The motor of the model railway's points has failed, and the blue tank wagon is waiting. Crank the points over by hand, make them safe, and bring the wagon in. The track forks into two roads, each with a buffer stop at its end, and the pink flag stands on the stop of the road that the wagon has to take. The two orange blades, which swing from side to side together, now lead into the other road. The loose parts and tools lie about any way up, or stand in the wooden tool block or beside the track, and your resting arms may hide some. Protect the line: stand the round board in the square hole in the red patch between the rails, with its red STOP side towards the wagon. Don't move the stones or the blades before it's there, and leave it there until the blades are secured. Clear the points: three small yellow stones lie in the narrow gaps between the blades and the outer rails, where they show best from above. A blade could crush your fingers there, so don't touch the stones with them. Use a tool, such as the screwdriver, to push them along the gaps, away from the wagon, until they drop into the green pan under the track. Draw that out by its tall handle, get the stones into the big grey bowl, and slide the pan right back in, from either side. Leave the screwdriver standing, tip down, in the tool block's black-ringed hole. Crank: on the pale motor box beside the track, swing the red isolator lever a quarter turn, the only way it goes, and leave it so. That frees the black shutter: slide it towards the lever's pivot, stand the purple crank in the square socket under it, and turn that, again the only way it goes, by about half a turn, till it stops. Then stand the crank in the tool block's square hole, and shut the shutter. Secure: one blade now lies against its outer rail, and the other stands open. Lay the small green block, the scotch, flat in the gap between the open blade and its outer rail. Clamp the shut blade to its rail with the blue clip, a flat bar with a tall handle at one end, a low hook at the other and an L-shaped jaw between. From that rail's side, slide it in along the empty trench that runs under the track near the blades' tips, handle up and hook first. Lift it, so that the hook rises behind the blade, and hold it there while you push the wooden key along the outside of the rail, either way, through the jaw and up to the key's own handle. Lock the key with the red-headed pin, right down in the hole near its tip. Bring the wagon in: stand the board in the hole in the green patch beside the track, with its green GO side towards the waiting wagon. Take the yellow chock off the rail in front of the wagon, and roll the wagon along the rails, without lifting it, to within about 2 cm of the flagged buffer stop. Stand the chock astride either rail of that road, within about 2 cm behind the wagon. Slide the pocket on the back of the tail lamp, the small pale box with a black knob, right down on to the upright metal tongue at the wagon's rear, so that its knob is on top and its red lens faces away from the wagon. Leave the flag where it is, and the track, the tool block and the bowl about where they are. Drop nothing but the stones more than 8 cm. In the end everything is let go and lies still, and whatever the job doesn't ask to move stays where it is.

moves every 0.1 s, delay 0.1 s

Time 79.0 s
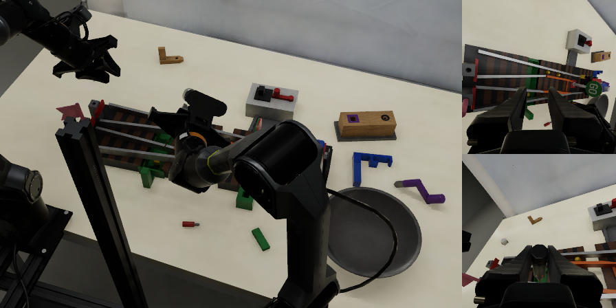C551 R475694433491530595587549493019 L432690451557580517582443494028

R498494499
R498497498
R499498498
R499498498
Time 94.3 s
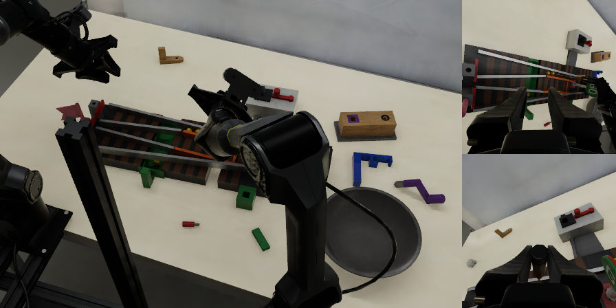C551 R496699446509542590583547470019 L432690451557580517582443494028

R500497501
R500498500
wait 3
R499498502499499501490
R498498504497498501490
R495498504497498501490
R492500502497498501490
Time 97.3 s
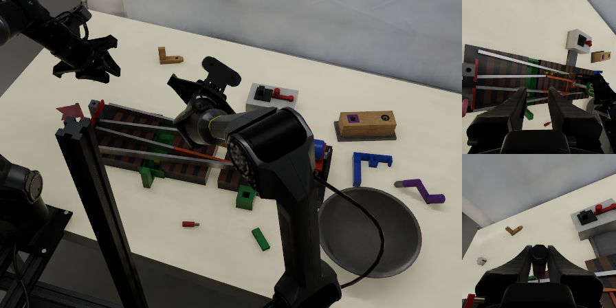C551 R485697451507543590583548471019 L432690451557580517582443494028

R500503500
R499501500
hold
hold
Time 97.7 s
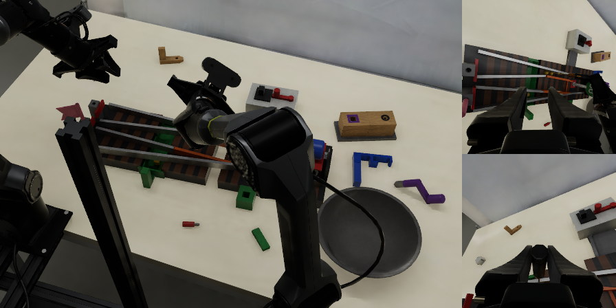C551 R485698451507543590583547471019 L432690451557580517582443494028

hold
hold
R501494500
R501489499501500500490
R504487498
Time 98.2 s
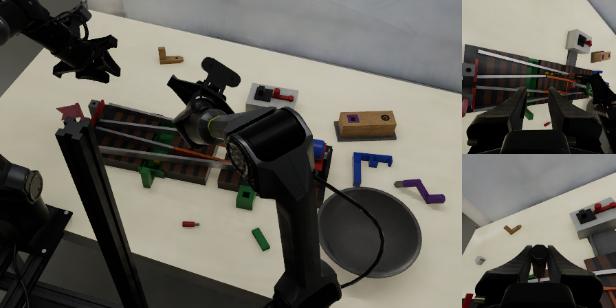C551 R485698451507544590583547470019 L432690451557580517582443494028

R506485497
R511489494
R516494492
R515501493
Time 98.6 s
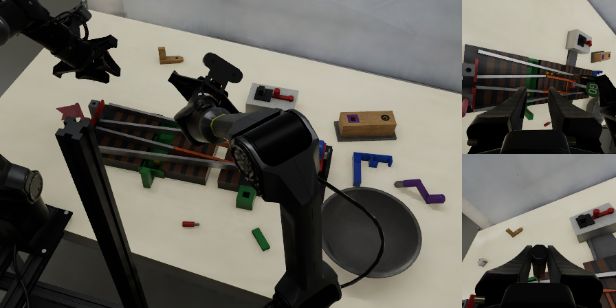C551 R488694449508542590583547471019 L432690451557580517582443494028

R511503495
R503505497
R499507498
R497507499
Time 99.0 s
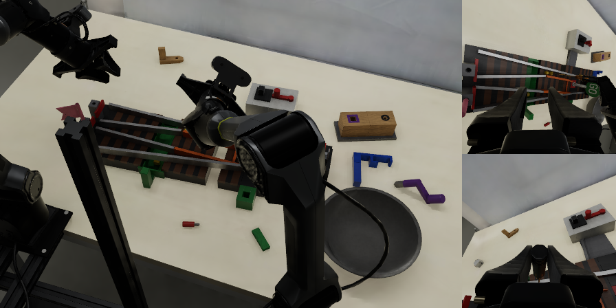C551 R490695449508542590583548471019 L432690451557580517582443494028

R496509499
R496510499
R497509499
R496506500
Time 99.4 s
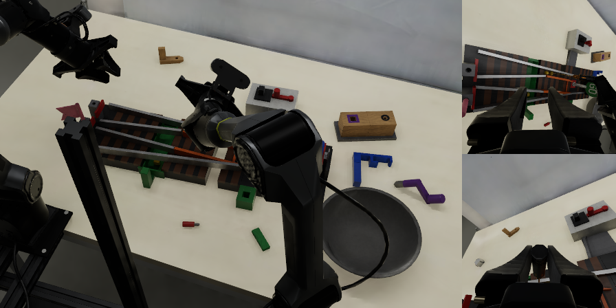C551 R489697449507543590582548470019 L432690451557580517582443494028

R495504500
R493502500
R492501501
R493500502
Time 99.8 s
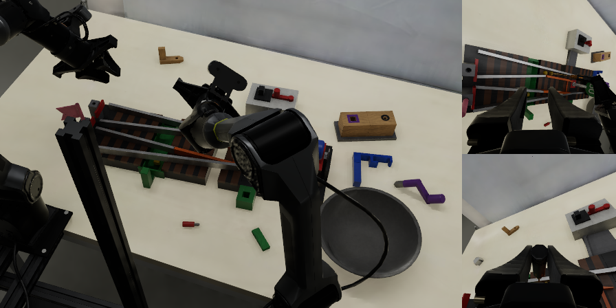C551 R487698449507543590583547471019 L432690451557580517582443494028

R494500502
R493500501
R493500500
R492501500
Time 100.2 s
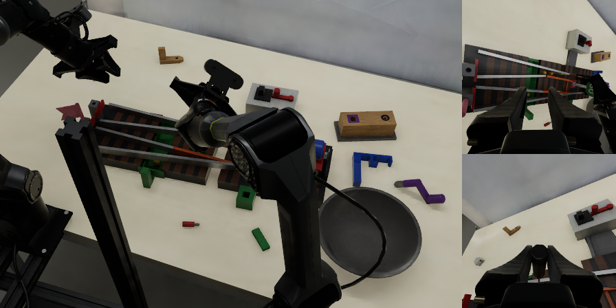C551 R486698450508542590583547471019 L432690451557580517582443494028

R492501500
R491501500
R492501500
R492501500
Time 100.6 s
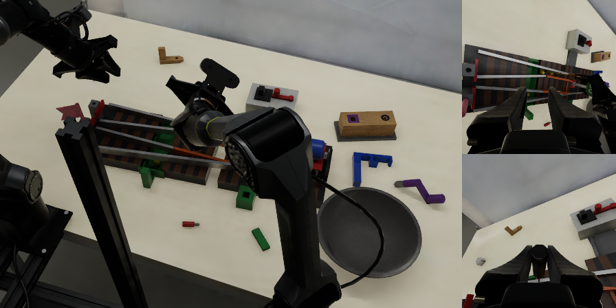C551 R484698451508542590583547471019 L432690451557580517582443494028

R492502500
R492501500
R493502500
R495501500
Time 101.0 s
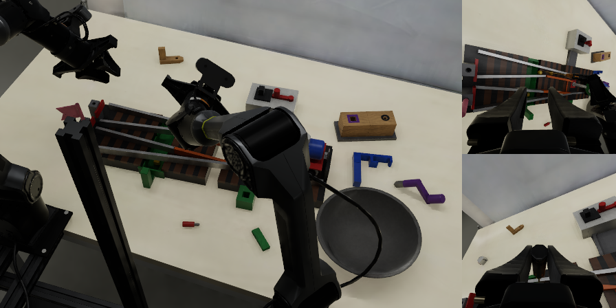C551 R482698451507542590583547471019 L432690451557580517582443494028

R498501500
hold
hold
hold
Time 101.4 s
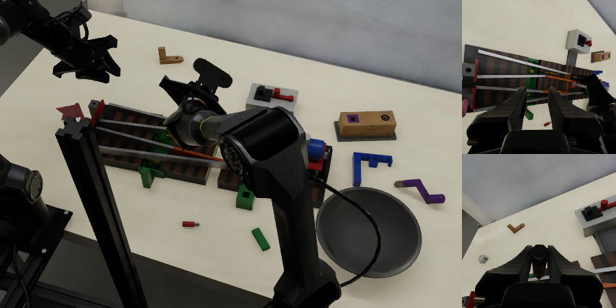C551 R481698451507543590583547471019 L432690451557580517582443494028

R502494499
R504488499
R510486498
R515484496
R525489493
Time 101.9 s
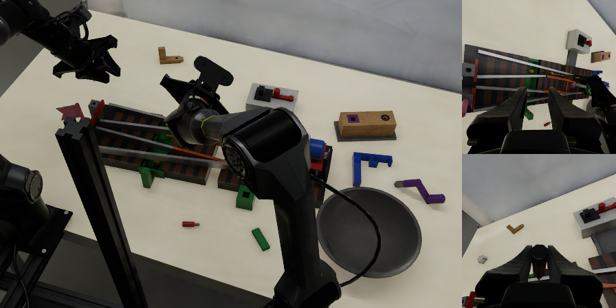C551 R482696450508543590584547471019 L432690451557580517582443494028

R533497490
R533500490
R530500491
R519501493
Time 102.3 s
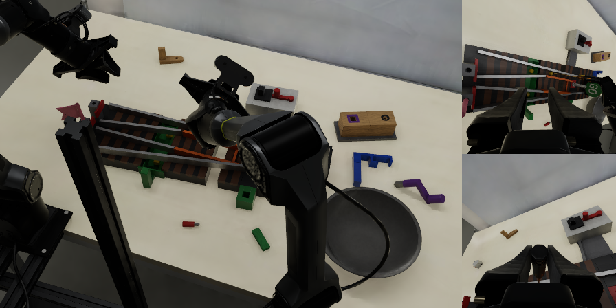C551 R493694448509543590583547470019 L432690451557580517582443494028

R510503495
R502506497
R498508498
R496508499
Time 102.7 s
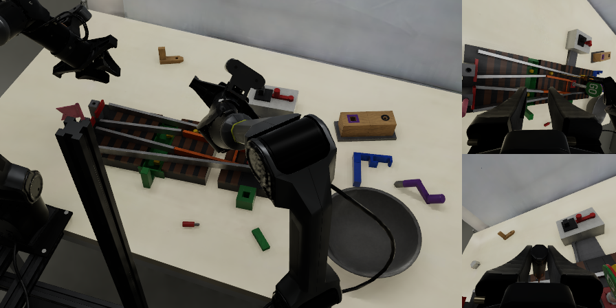C551 R496695447508542590583548471019 L432690451557580517582443494028

R496510499
R496509499
R496507500
R496504500
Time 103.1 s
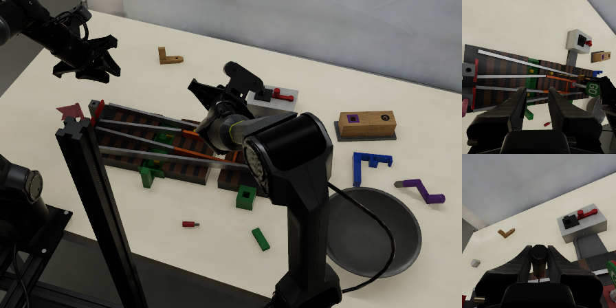C551 R495698447507543590582548471019 L432690451557580517582443494028

R495502501
R495500502
R494499502
R495499502
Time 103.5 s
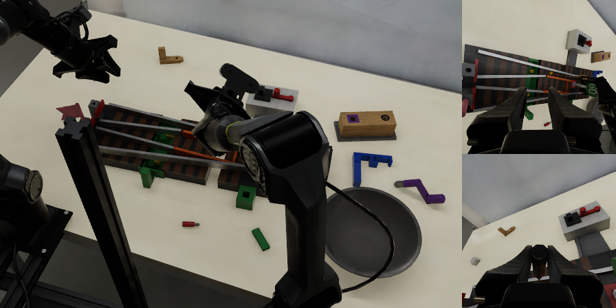C551 R493698447506543590583548471019 L432690451557580517582443494028

R495499502
R496499502
R496500502
R495500502
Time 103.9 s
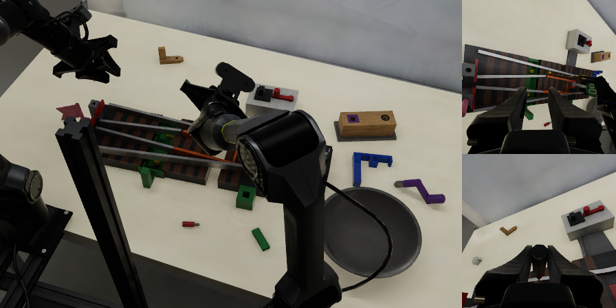C551 R491698448506543590583548471019 L432690451557580517582443494028

R495500502
R495499502
R495499502
R496499502
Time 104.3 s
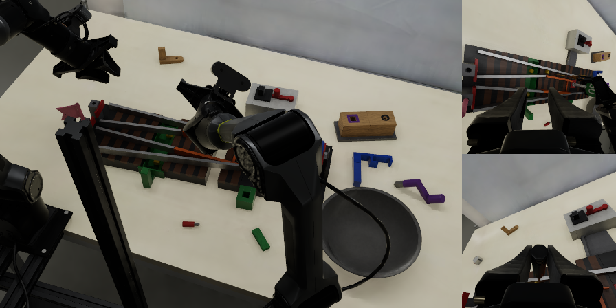C551 R489698449506543590583548471019 L432690451557580517582443494028

R496500502
R496500502
R495500502
R495499502
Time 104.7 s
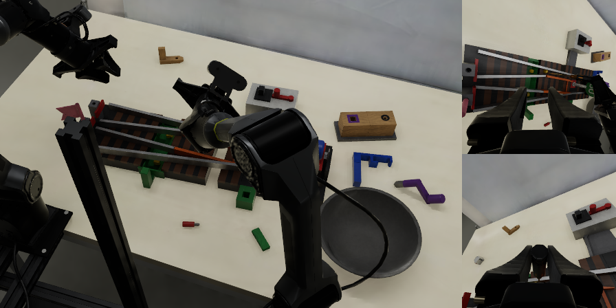C551 R487699449507543590583548471019 L432690451557580517582443494028

R495499502
R495499501
R495500501
R495500501
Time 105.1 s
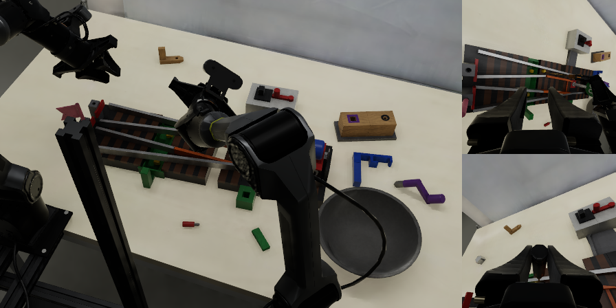C551 R485698450507543590583548471019 L432690451557580517582443494028

R496500502
R496499502
R495499502
R495499501
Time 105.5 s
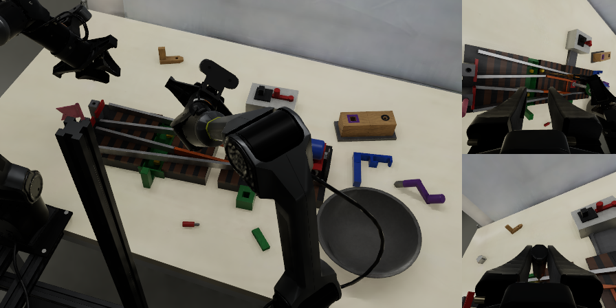C551 R483698450507543590583548471019 L432690451557580517582443494028

R495500501
R495500501
R495500502
R497499501
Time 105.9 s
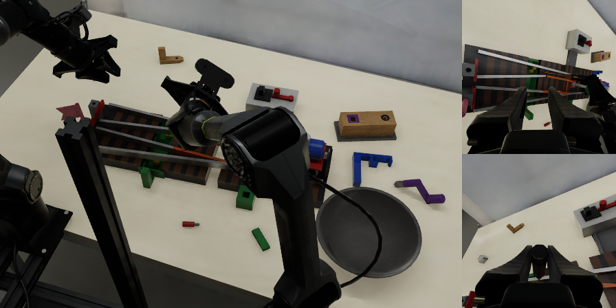C551 R481698451507543590583548471019 L432690451557580517582443494028

hold
hold
hold
hold
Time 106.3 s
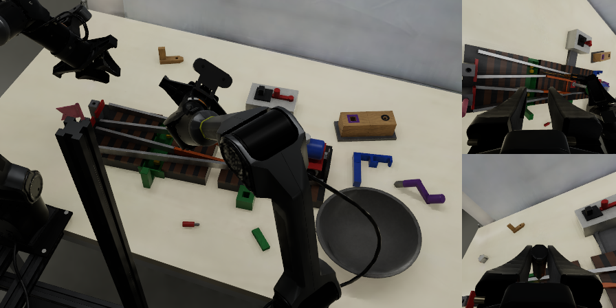C551 R481698451507543590583547471019 L432690451557580517582443494028

hold
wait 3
R502489500
R505478499
R509462501502495501490
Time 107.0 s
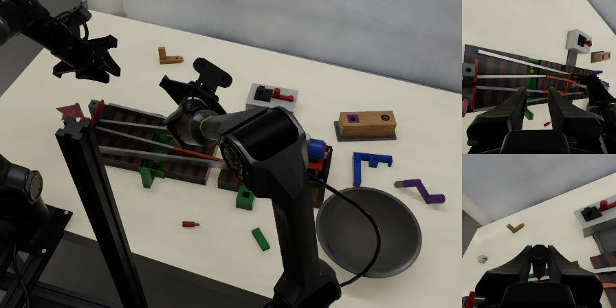C551 R481698451507543590584547471019 L432690451557580517582443494028

R511451503503490501490
R521460509502489499490
R530474512501489496490
R535484513499490494490
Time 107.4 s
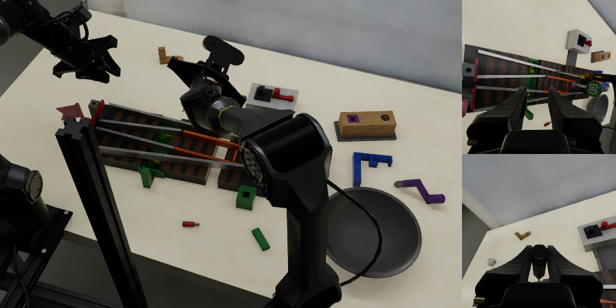C551 R487685453501541591586547478019 L432690451557580517582443494028

R525490509499492495490
R525492507499492494490
R529493508499493495490
R536492509500493495490
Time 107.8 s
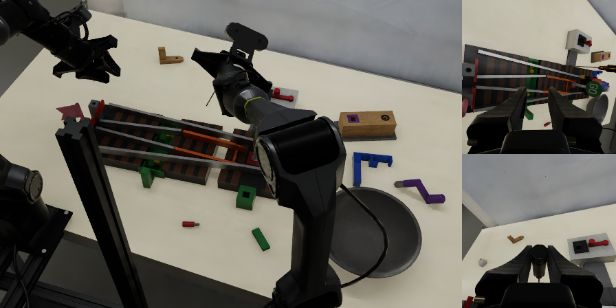C551 R498682457498542591590540483019 L432690451557580517582443494028

R527492507500495497490
R527492506500495496490
R531492506500495495490
R537493506500495495490
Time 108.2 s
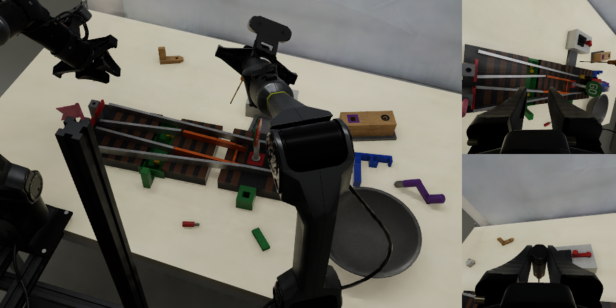C551 R510681460497543590593534486019 L432690451557580517582443494028

R527494504500496497490
R527494504500495497490
R530495504500494495490
R537497504499494494490
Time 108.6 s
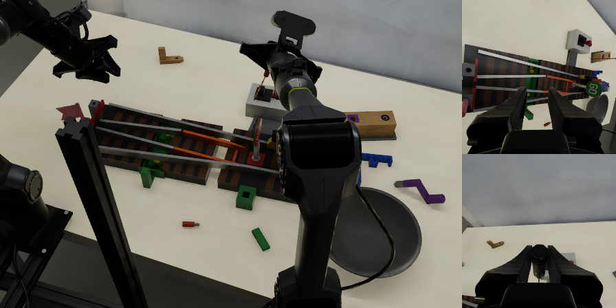C551 R523679462497543590595530489019 L432690451557580517582443494028

R528500503499496495490
R528502501499495496490
R531502501499495495490
R537501501499494495490
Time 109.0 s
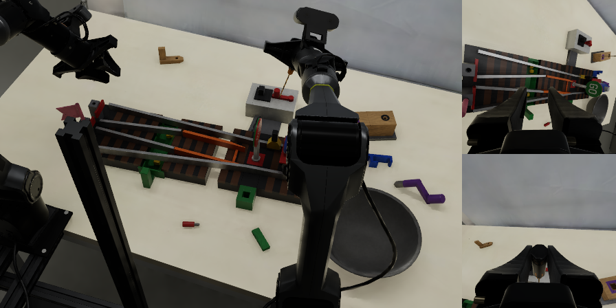C551 R534679463497544590597524491019 L432690451557580517582443494028

R528500501500496497490
R528500500500495497490
R531501499499494496490
R537500499500494496490
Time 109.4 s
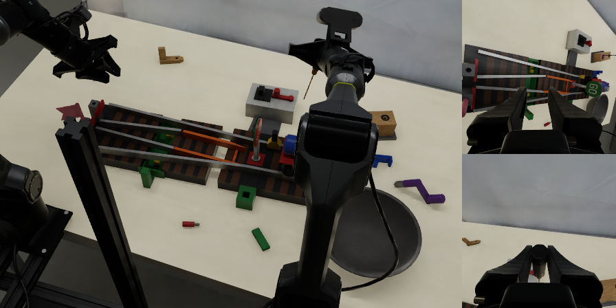C551 R547679464497544590598519495019 L432690451557580517582443494028

R528500498500495497490
R528502497500494496490
R530502497500494496490
R537502496500493495490
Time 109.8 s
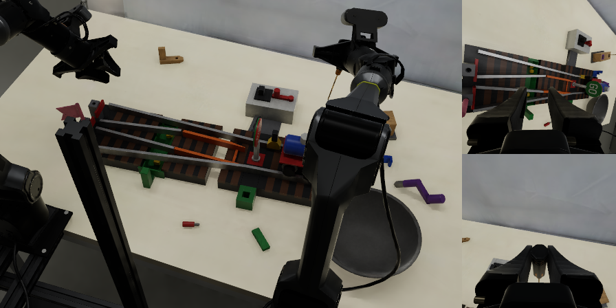C551 R558679464496544590599514498019 L432690451557580517582443494028

R528502496500494496490
R527503494500493496490
R529504493500491496490
R532505493500491495490
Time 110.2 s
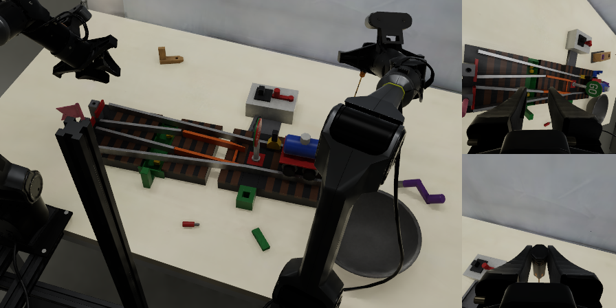C551 R571680462494544590600508503019 L432690451557580517582443494028

R527504493500492496490
R519509495500492497490
R512511496499492499490
R508513497499492500490
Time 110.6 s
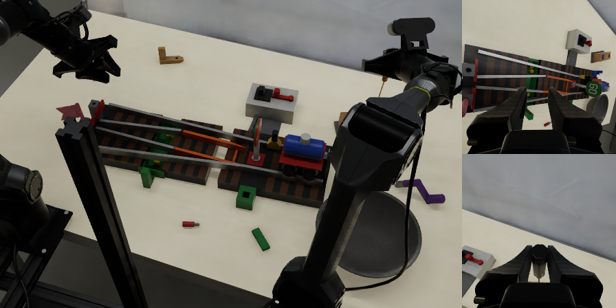C551 R580682461491544589600503508019 L432690451557580517582443494028

R507511497499493500490
R505508497499494500490
R504506497500495500490
R503506497500495501490
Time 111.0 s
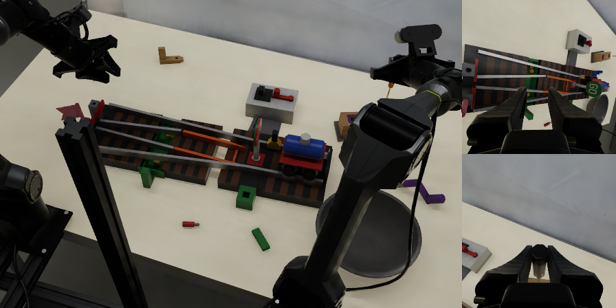C551 R584686461487545588599502514019 L432690451557580517582443494028

R502506497500495501490
R502505497500495501490
R502504497500496501490
R500502497500497501490
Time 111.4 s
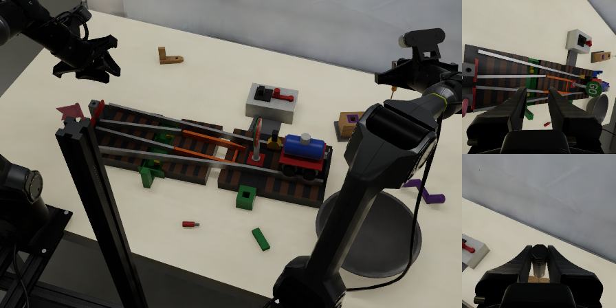C551 R586688461485545588599501516019 L432690451557580517582443494028

R498500497500497501490
R497499497500497502490
R496499497500498502490
R496500497
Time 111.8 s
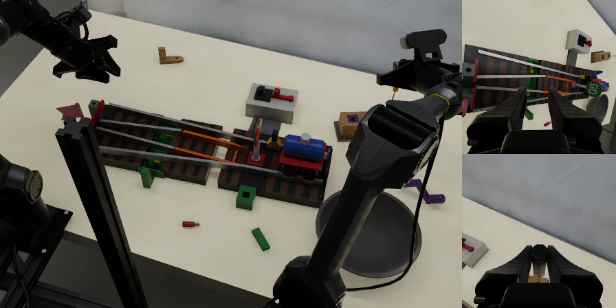C551 R586689461484545588599501517019 L432690451557580517582443494028

R496500497
R497500497
R498500498
R499500499
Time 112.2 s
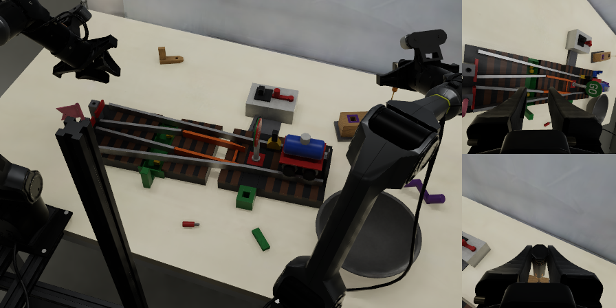C551 R586689461483545588598502518019 L432690451557580517582443494028

R499501499
hold
R500502500
R500503502
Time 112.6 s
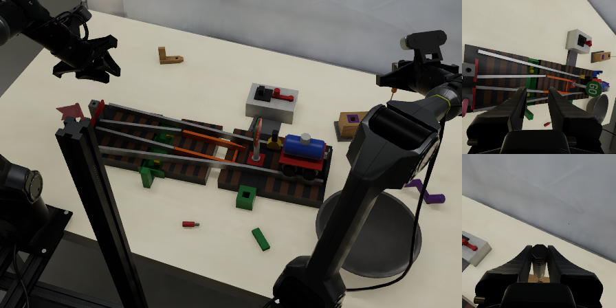C551 R586689460482545588598502519019 L432690451557580517582443494028

R501504502
R501505502
R501507502
R501507502
R500507502
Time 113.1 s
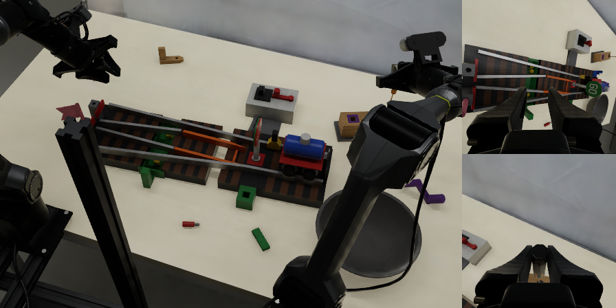C551 R586690460482545587598502519019 L432690451557580517582443494028

R500507501
R500507501
R501507501
R501508501
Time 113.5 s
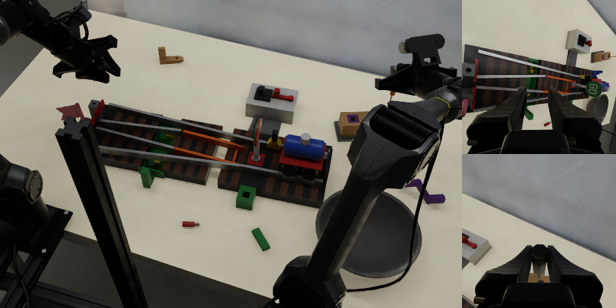C551 R585691460482545588598502520019 L432690451557580517582443494028

R501510501
R501513501
R502515502
R502514502
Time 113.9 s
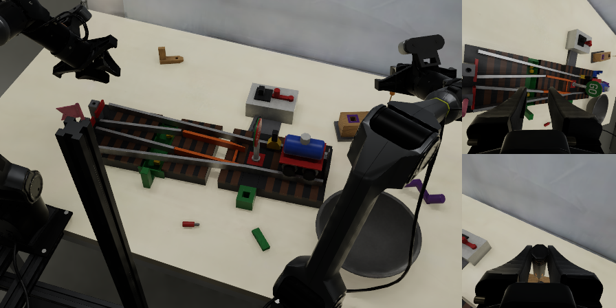C551 R585691460482544588598501520019 L432690451557580517582443494028

R502513501
R501512501
R500509501
R500508501
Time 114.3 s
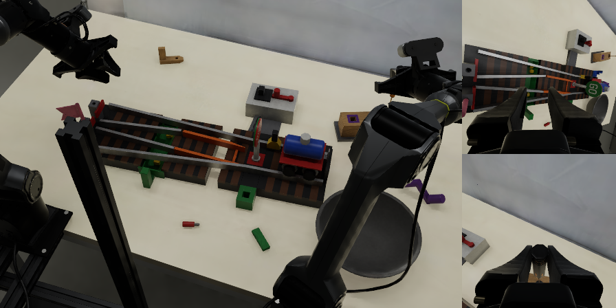C551 R586693460482544588598501520019 L432690451557580517582443494028

R500508501
R500507501
R500506501
R499505500
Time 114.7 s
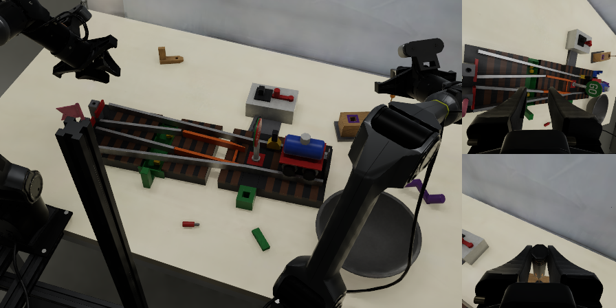C551 R586694461483544588598501519019 L432690451557580517582443494028

hold
R499498500
R499497500
R499497500
R499497500
R499498500
R499498500
R499498500
R499498500
R499498500
R499501500
R499503501
R500506501
R500509501
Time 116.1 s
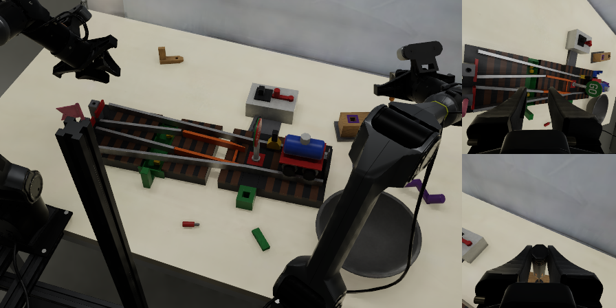C551 R586695460483545588598502518019 L432690451557580517582443494028

R500511501
R501513501
R501512501
R501512501
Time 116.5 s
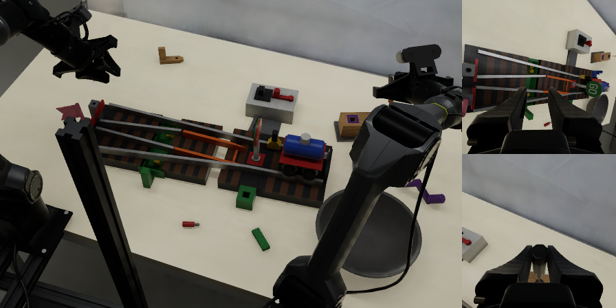C551 R586698461482545588598502519019 L432690451557580517582443494028

R501510501
R502509501
R502507501499500500523
R502505501499500499523
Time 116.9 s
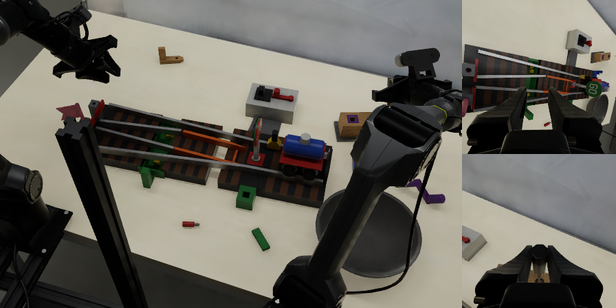C551 R586700461482545588598502519021 L432690451557580517582443494028

R501504501500500499517
R501503501
R503503500
R503502500
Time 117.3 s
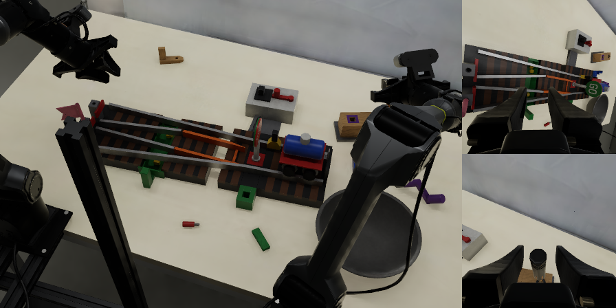C551 R585700461482545587598503519040 L432690451557580517582443494028

R502501500
R503495495
R504489490
R505485485
